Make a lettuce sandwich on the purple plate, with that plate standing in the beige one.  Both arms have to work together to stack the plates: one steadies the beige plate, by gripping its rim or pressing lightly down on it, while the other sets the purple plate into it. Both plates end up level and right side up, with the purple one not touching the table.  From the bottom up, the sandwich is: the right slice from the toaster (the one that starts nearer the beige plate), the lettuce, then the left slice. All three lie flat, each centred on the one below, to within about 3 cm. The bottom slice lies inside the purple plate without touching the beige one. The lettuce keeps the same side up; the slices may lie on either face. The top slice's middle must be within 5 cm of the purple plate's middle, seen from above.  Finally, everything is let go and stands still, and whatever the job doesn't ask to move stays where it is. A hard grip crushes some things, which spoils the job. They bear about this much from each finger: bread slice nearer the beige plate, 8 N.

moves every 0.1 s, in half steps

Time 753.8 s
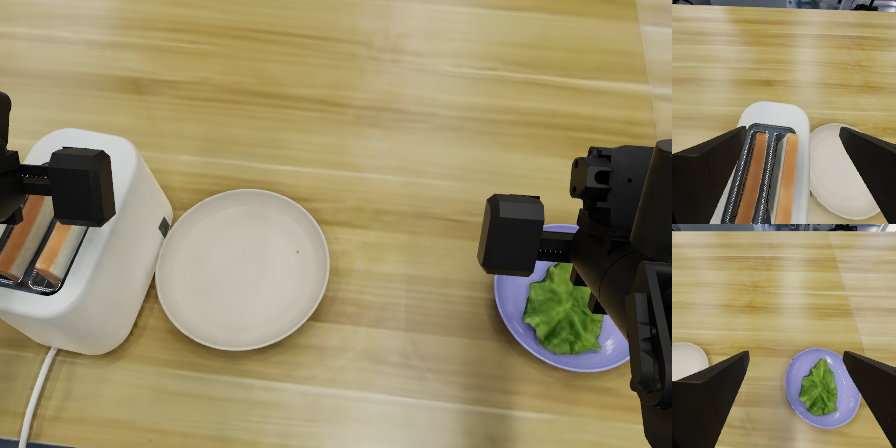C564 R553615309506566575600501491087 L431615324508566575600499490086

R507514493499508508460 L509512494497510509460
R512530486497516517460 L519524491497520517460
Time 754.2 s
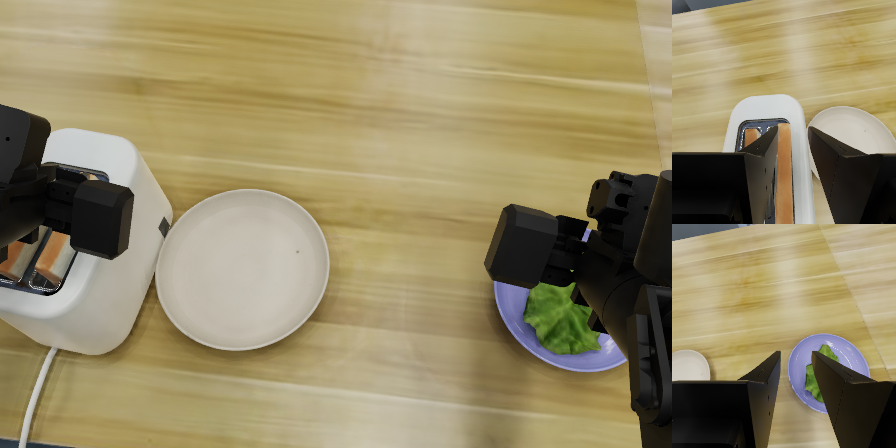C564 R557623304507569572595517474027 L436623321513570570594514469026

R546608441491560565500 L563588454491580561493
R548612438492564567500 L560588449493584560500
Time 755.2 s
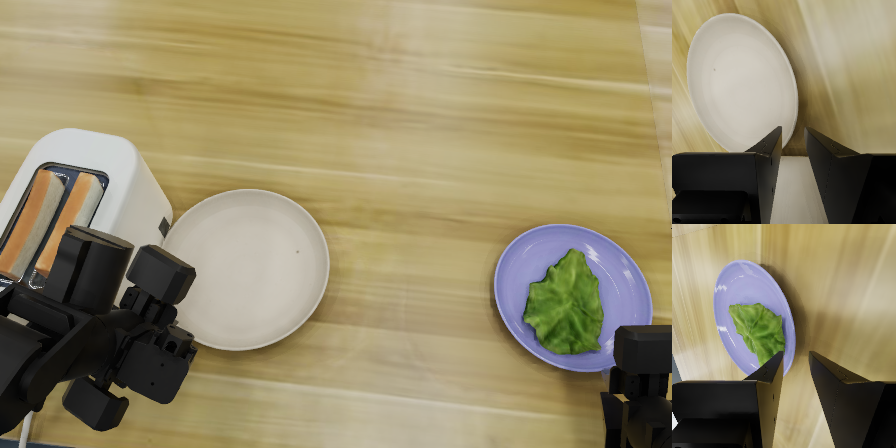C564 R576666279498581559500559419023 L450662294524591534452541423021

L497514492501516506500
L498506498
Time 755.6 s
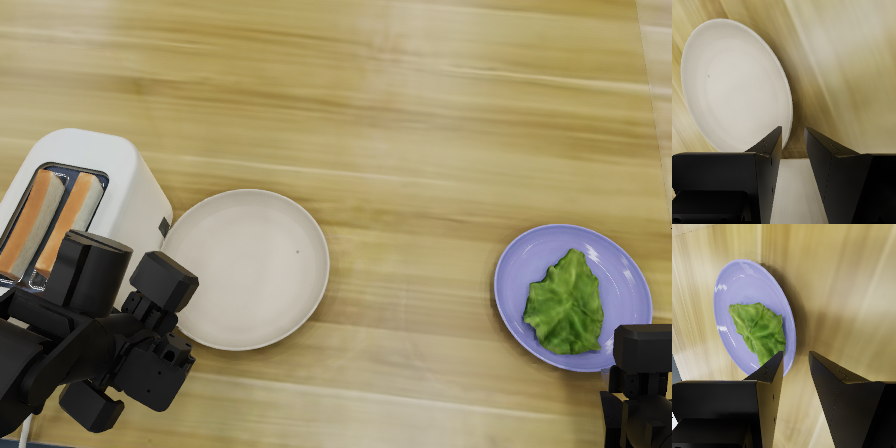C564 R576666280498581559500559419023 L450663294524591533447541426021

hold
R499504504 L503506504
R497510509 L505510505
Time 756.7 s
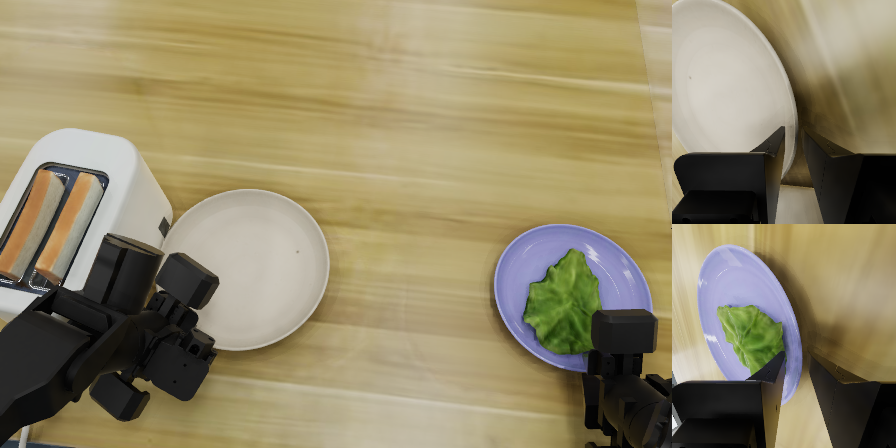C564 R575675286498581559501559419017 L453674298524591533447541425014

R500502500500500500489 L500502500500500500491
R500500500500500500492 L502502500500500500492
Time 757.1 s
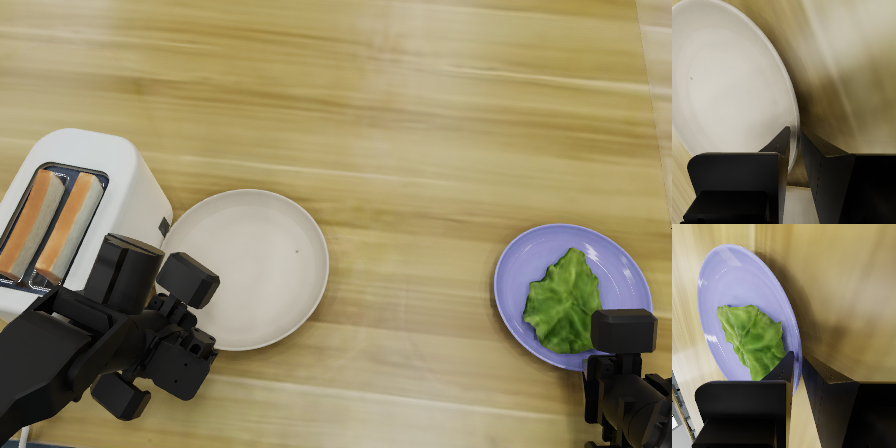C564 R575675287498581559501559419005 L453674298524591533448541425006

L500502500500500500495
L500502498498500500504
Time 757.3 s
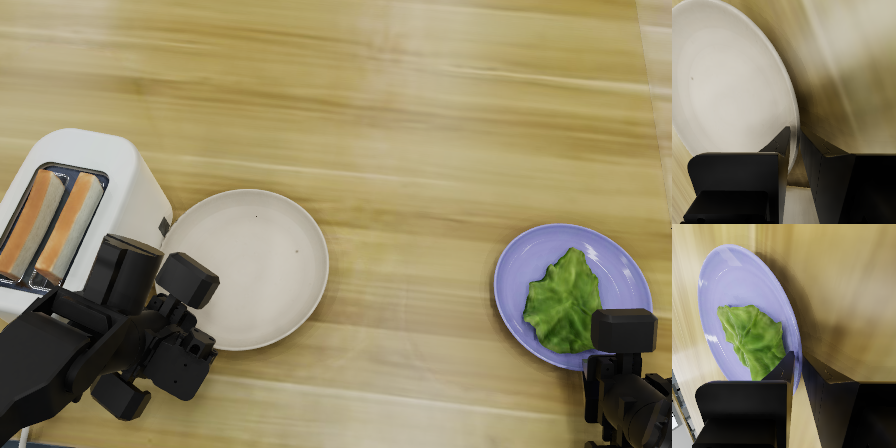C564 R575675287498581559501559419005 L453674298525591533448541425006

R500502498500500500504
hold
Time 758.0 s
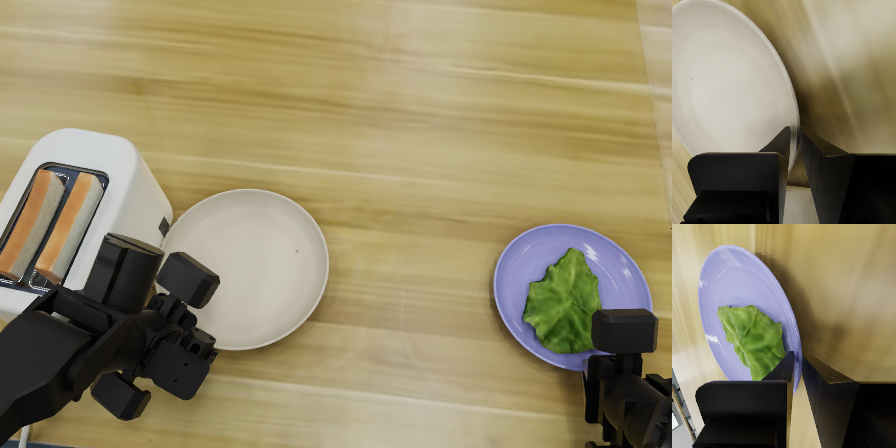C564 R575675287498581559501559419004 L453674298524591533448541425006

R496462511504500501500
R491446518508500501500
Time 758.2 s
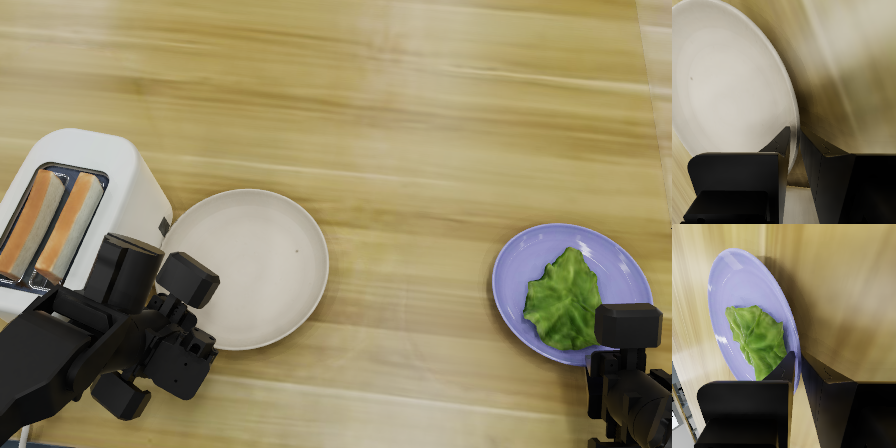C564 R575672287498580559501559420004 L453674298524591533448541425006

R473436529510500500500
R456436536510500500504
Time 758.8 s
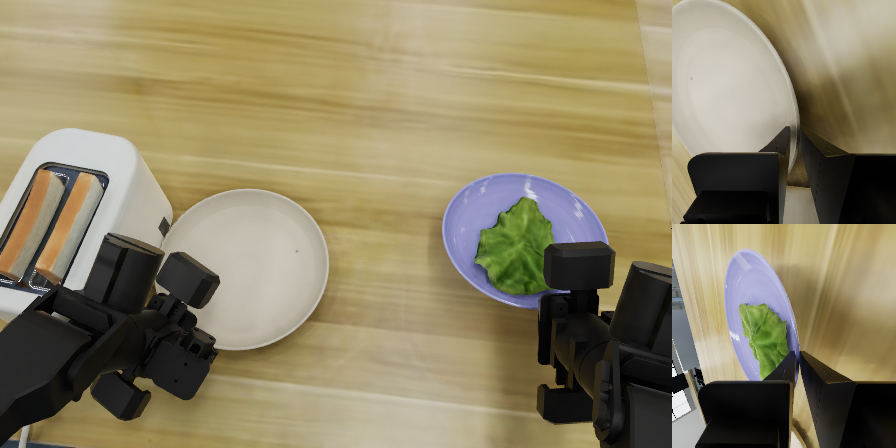C564 R555655301494575566506566425003 L453674298524591533448541425006

R384480543506460501500
R380490536505454503500
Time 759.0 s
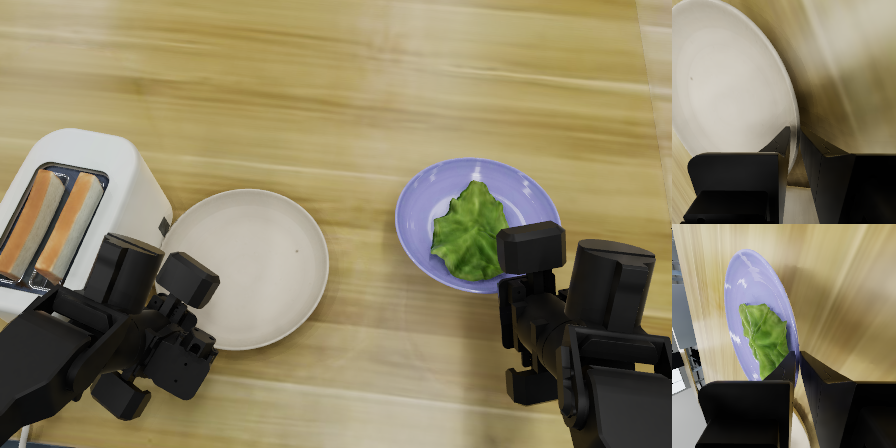C564 R544654305484574565516567428003 L453674298524591533448541425006

R370496526505448503500
R361496517507444503500
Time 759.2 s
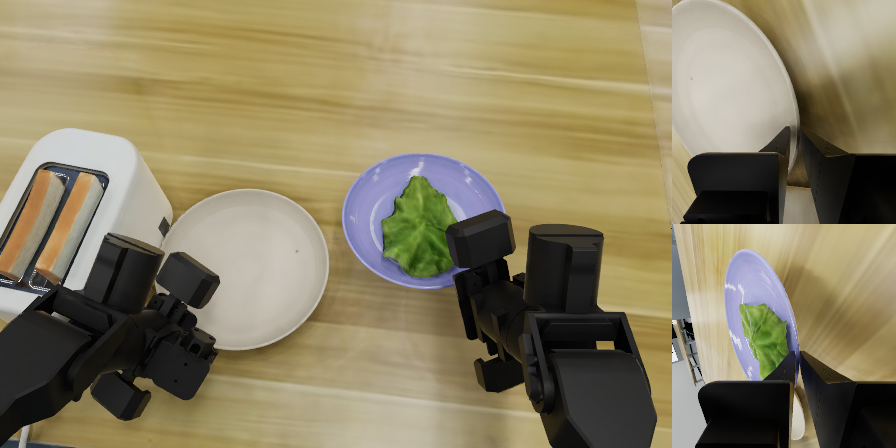C564 R530654307471573562528568433003 L453674298524591533448541425006

R356498504507444503500
R355500494507444503500
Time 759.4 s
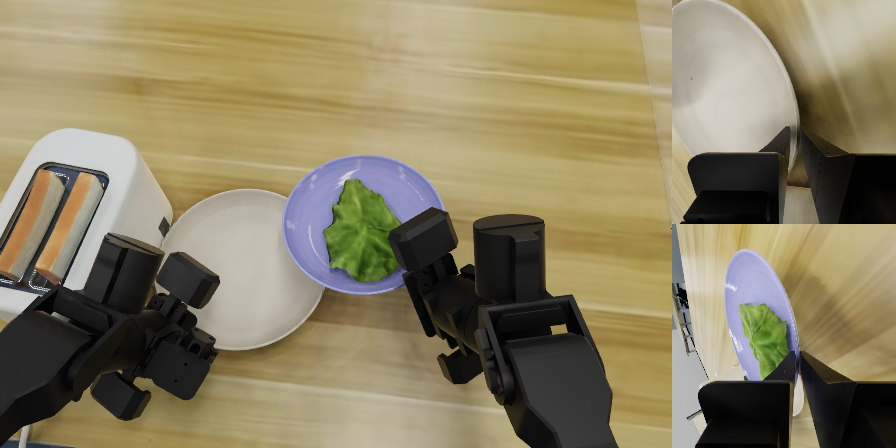C564 R520654307462572558537570439003 L453674298524591533448541425006

R364504492504450501500
R375508492504456501500
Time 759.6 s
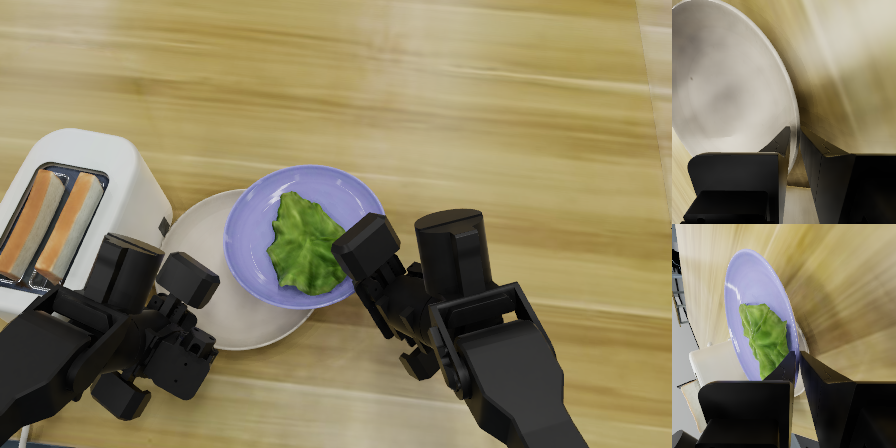C564 R503655306449571549549571449003 L453674298524591533448541425006

R398514500502470502500
R416520507502478502500
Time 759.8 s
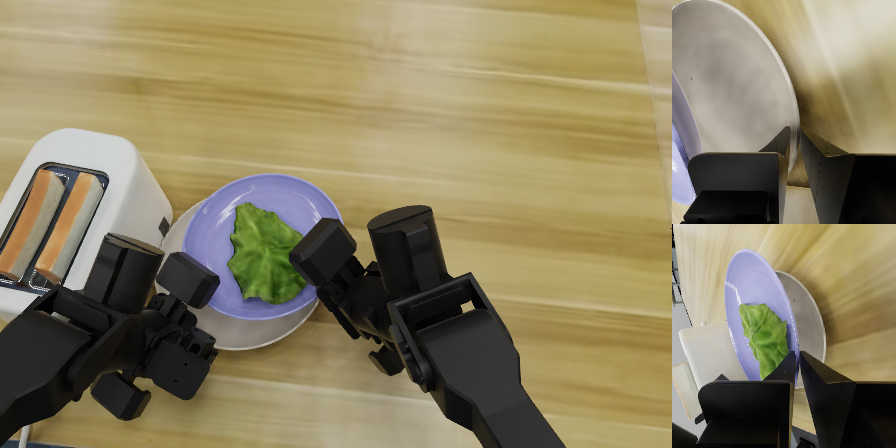C564 R493657306444570544554571455003 L453674298524591533448541425006

R443516508502488502500
R465510508500494502500
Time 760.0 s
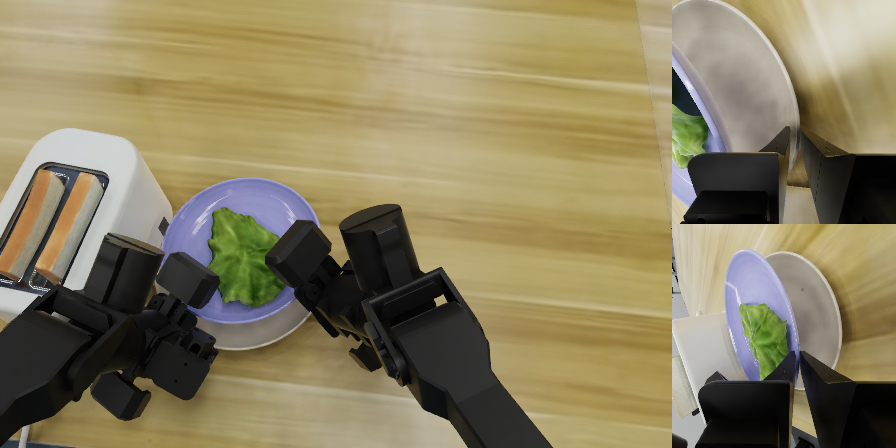C564 R488659306443570542555571457003 L453674298524591533448541425006

R485502505
R494500503
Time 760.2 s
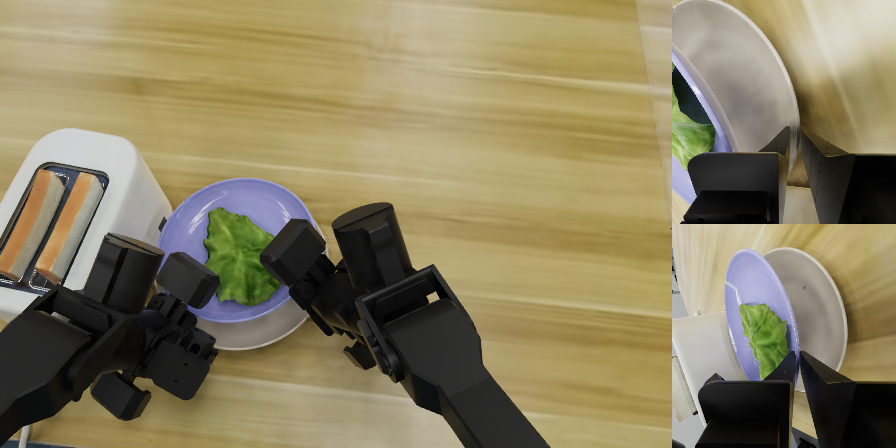C564 R487660307442570542555571457003 L453674298524591533448541425006

R498496500
R498496500
R498496500
R498496502
hold
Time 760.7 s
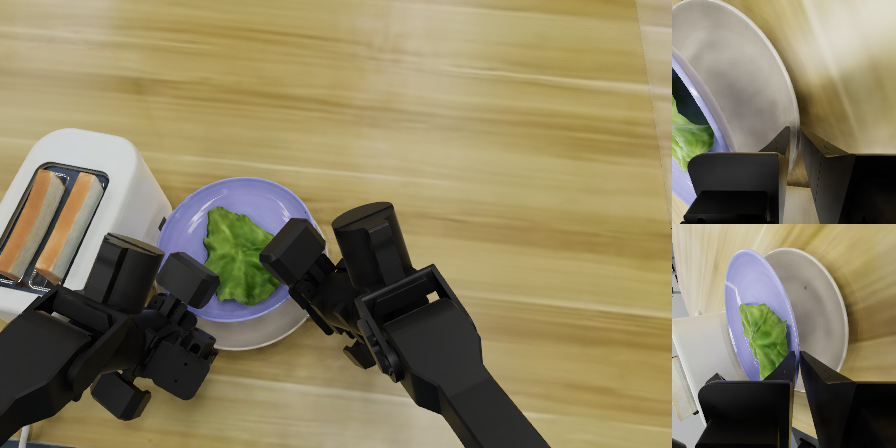C564 R487659307442570542555572457003 L453674298524591533448541425006

hold
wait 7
R500510500
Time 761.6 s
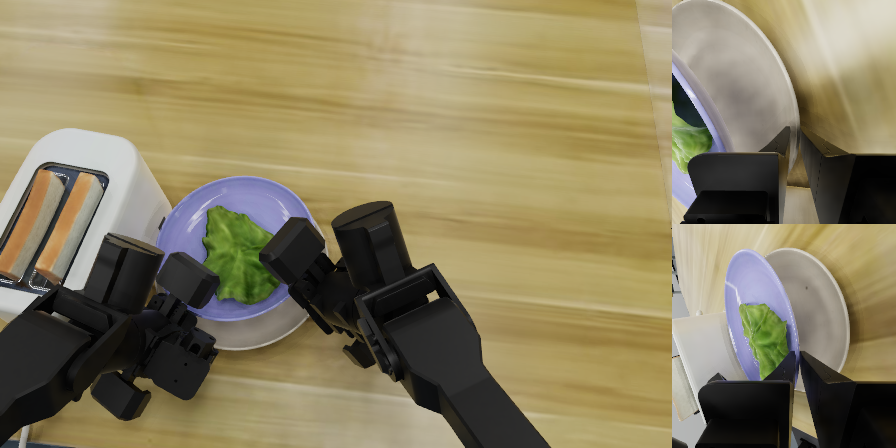C564 R487659307442570542555572457003 L453674298524591533448541425006

R500518500500500498500
R498536500497500494500
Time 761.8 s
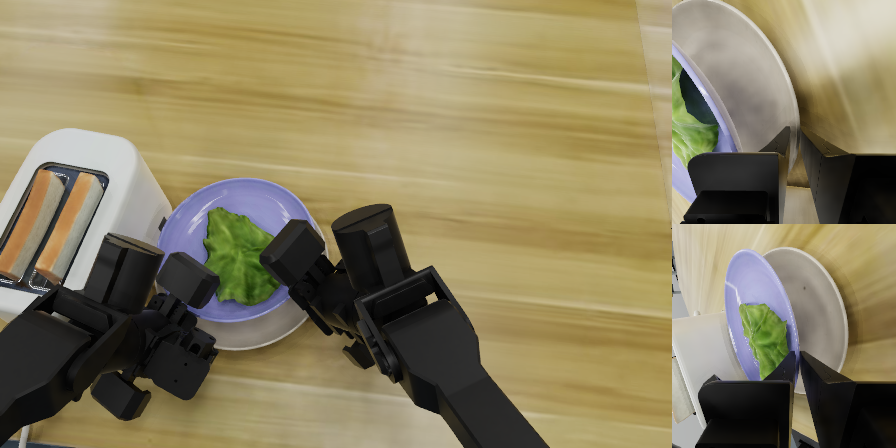C564 R486661307442570542555571457003 L453674298524591533448541425006

R498552500495500493500
R498554500495500495500
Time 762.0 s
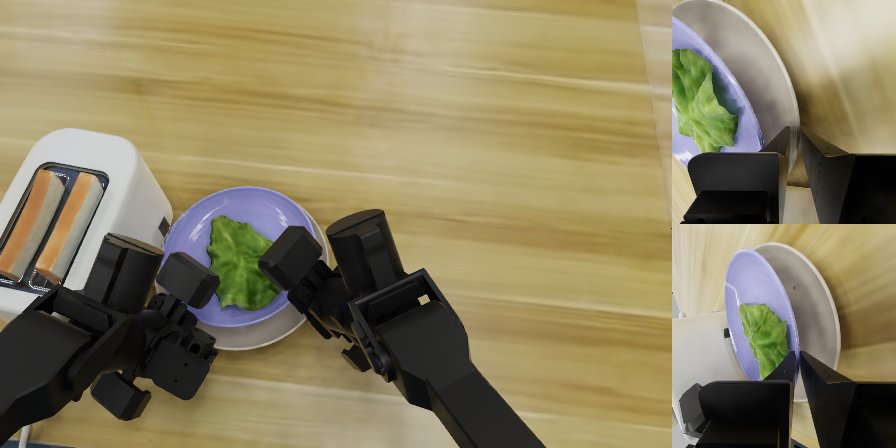C564 R486666307444572541557569456003 L453674298524591533448541425006

R498550500
R498538500
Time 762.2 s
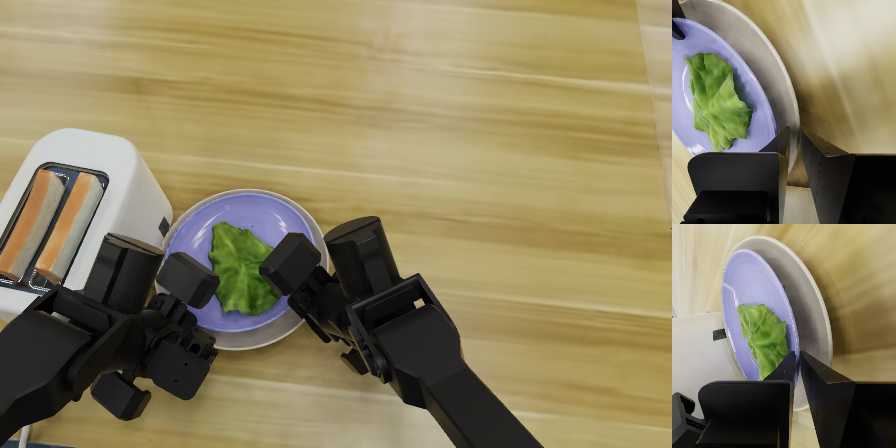C564 R486671307444572541557569456003 L453674298524591533448541425006

R500530498
R500518500
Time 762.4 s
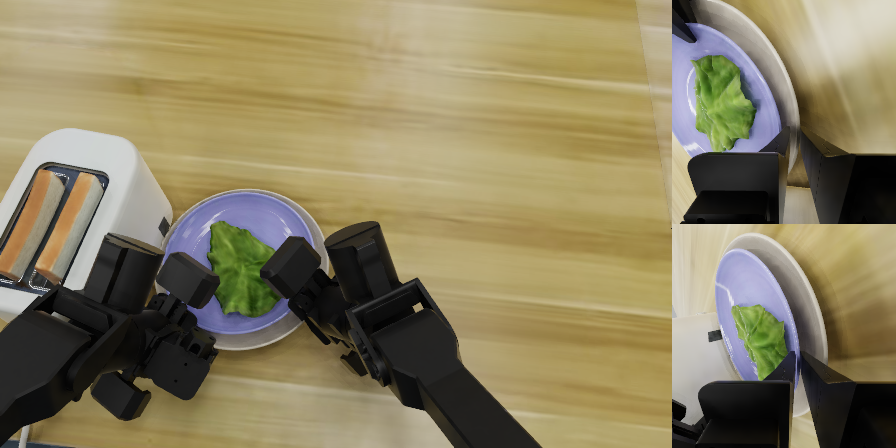C564 R486673307444572541557569456003 L453674298524591533448541425006

R500512500
R500506500499500496514
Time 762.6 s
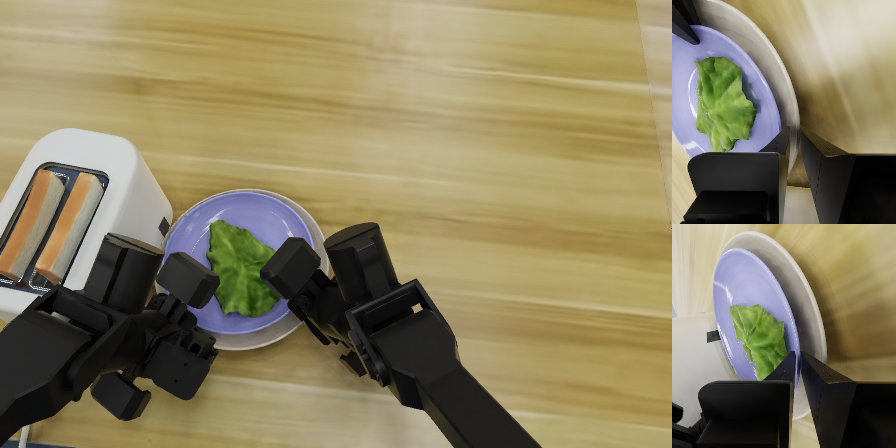C564 R486673308444572541557569456004 L453674298524591533448541425006

R500504498497500496509
R500504498498500498505
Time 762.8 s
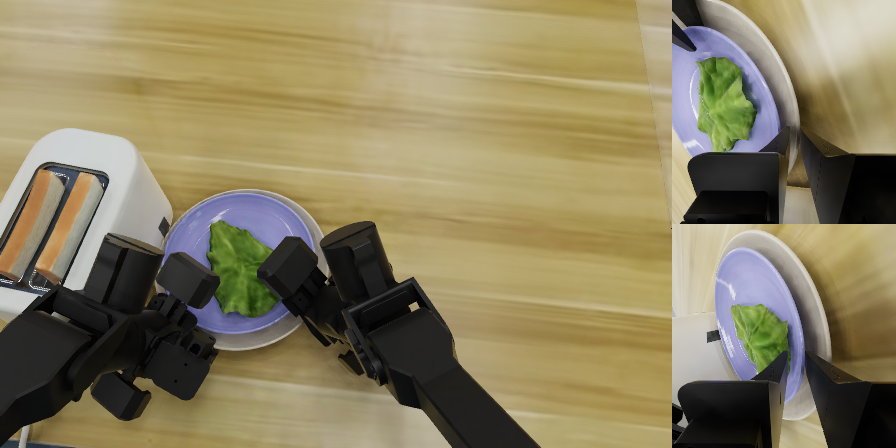C564 R485673308445573541558569456012 L453674298525591533448541425006

R502506498
R502504498
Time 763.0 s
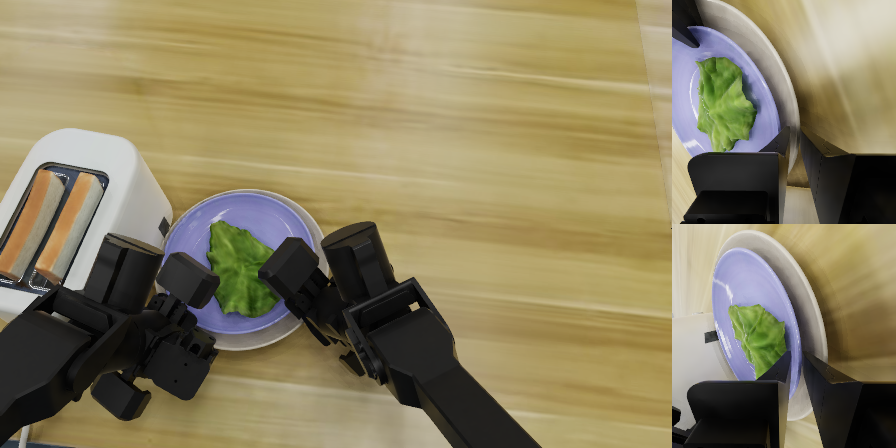C564 R486673308445573540558568456010 L453674298525591533448541425006

hold
R500504498
R502504498
hold
hold
R502506498
R502504498
hold
R502506498
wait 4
L500500500500500500514
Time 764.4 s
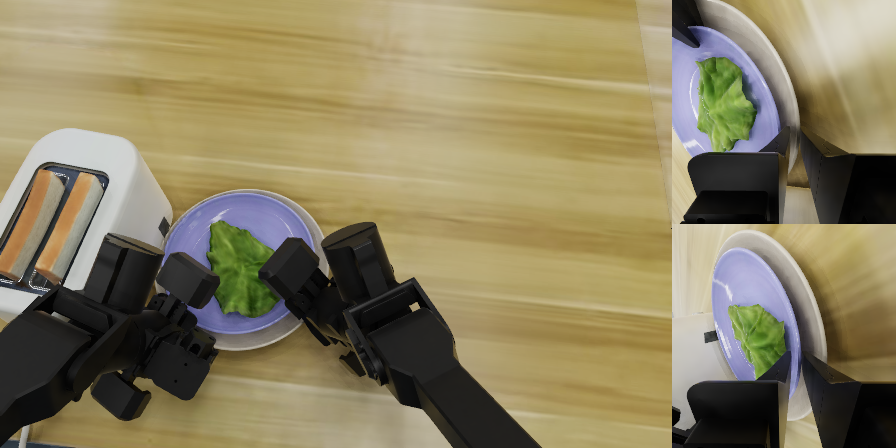C564 R486674307445573540558568456010 L453674298524591533448541425008

L500498500500500500507
L495488495
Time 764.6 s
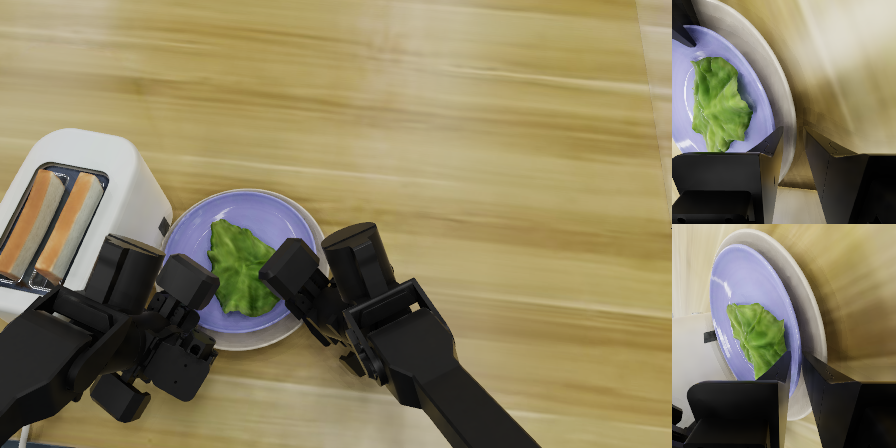C564 R486674307445573540558568456010 L453674298524592532448540425014

L495474493502500500495
R504496497 L492450489501494496500
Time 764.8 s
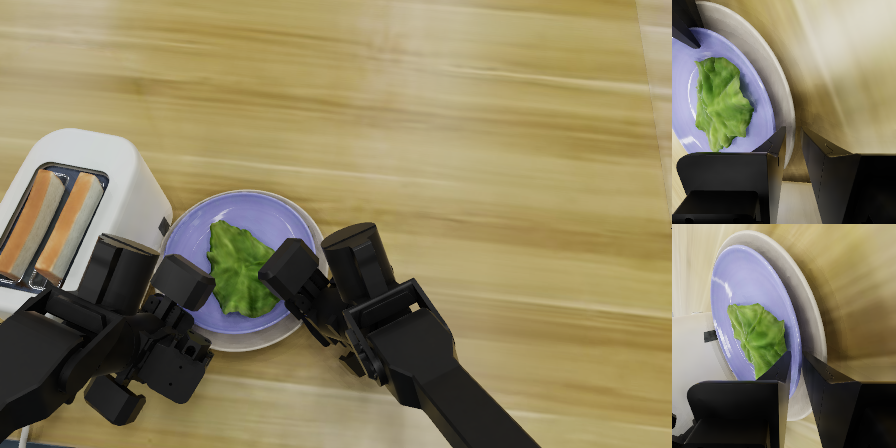C564 R486674307445573540558568456010 L452671296524592532448540424013

R507492495 L492432489501486494500
R516476489 L496418499497460484520
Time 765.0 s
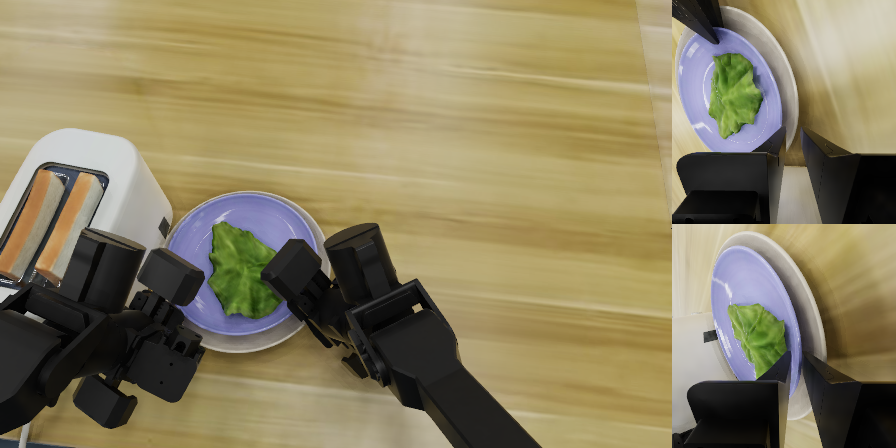C564 R486673307445573540558568455010 L451666295524591533452540422013

R523464484 L502412510491436475520
R514454489504490491540 L495408529490416467510
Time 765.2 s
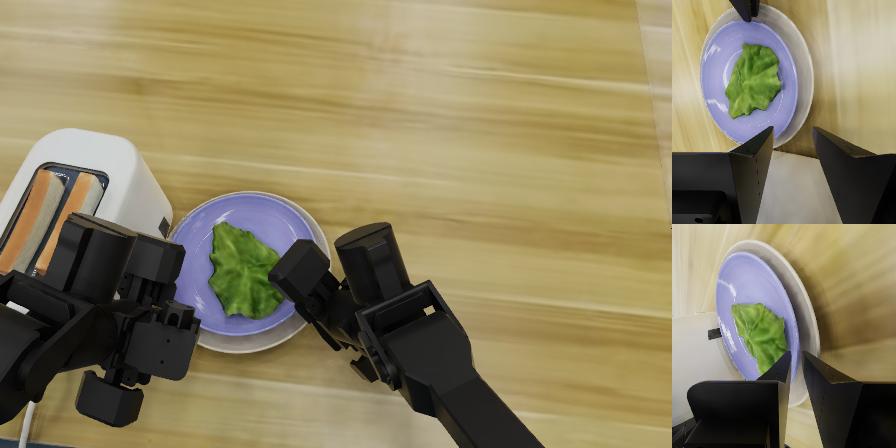C564 R489670305445574540558568455010 L452658296524591535472541413036

R504452499507480484540 L485412541489408463500
R476462523514460465540 L467416553489406459500
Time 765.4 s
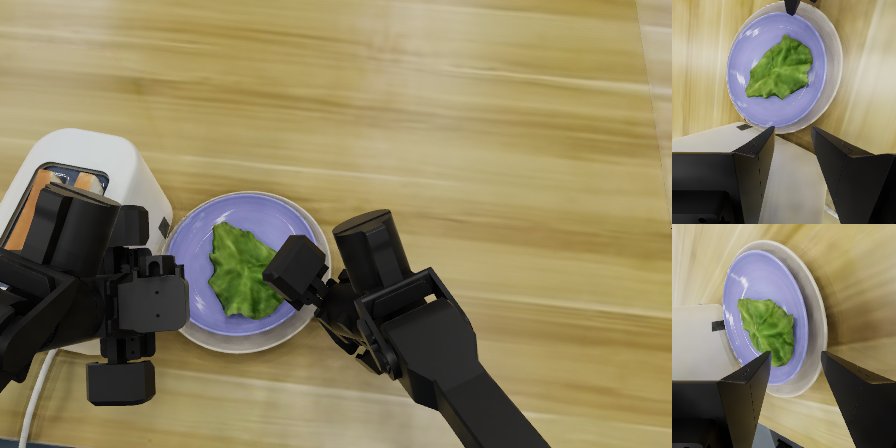C564 R489665306447577536568564463052 L449648301521589539515537408034

R453474541519444450540 L453416557488404457500
R431486559523432437527 L439414556490400455500
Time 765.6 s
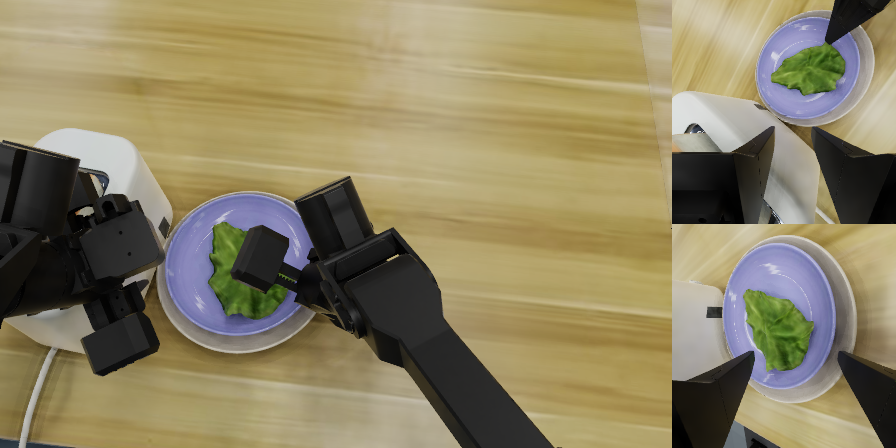C564 R483663310455584531585551484083 L444640307520588543550528418034

R427490566524426433509 L432410553491396453500
R428490564523428437500 L433418545494404454500
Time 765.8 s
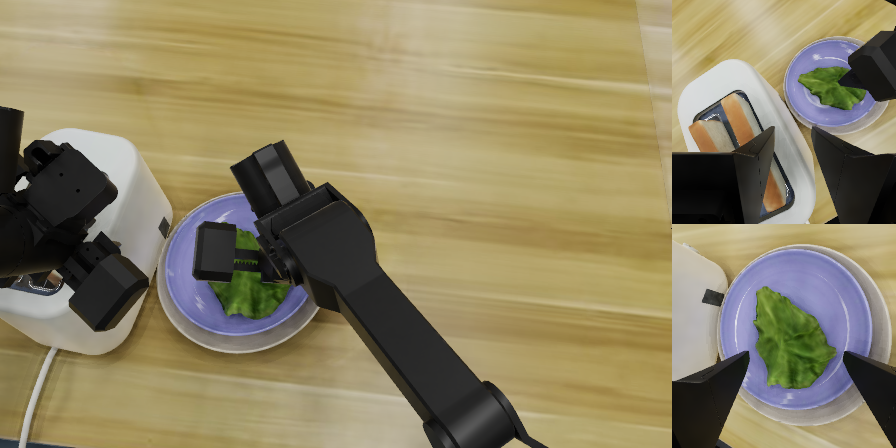C564 R475663317468591528595530511087 L437631312517587546580516442034

R435490558524434441500 L437432536495418460500
R453494543516454456500 L458452524497444472500
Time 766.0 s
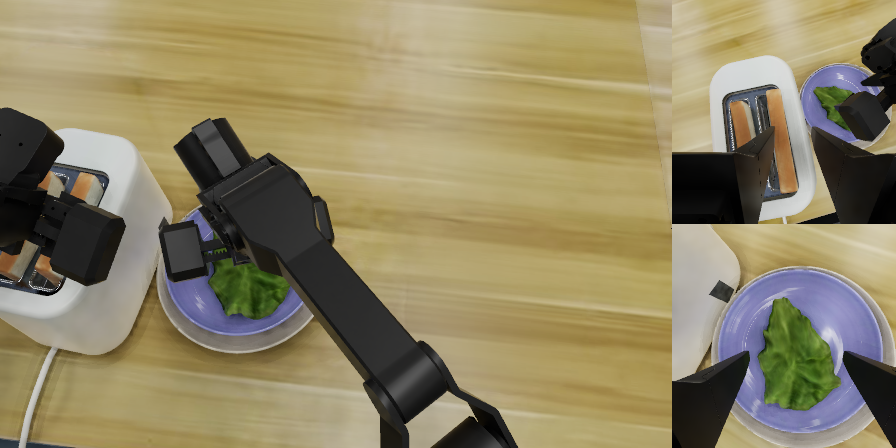C564 R469663322479594528594511533087 L432625316514586549593505465034

R469494530511468472500 L470468516499462482500
R486494515506486489500 L487484506501484492500
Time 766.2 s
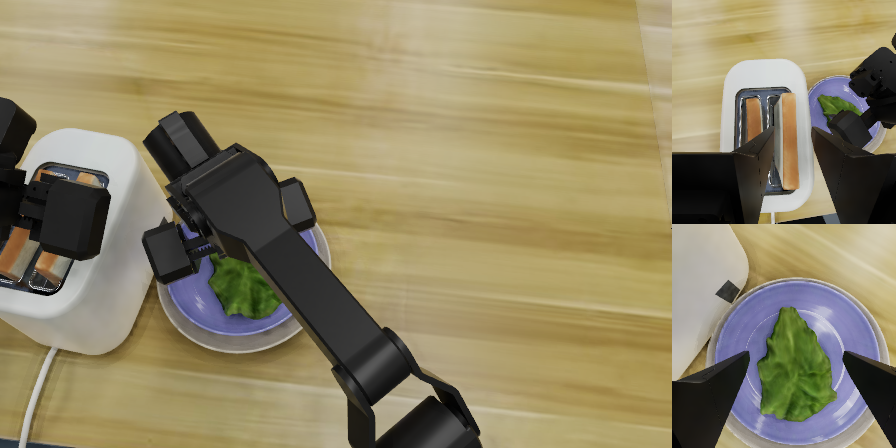C564 R467663324484594529591502542087 L430623317513586549597500475034

R495494507504496497500 L494492503502494498500
L502496502
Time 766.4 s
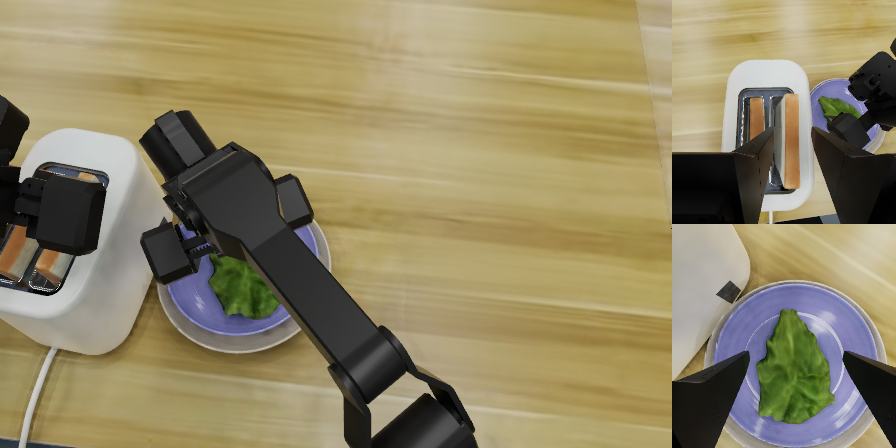C564 R467663324485594529590501543087 L429623317513586549597499476034

R498494500
R500496500 L500496502
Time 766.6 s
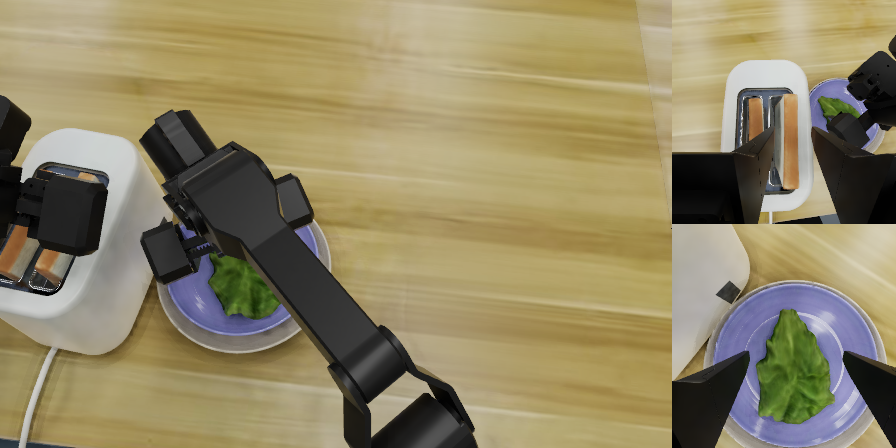C564 R467663324485594529590501543087 L430623317513586549597499476034

R500496502 L500496500
R498496500 L500496500
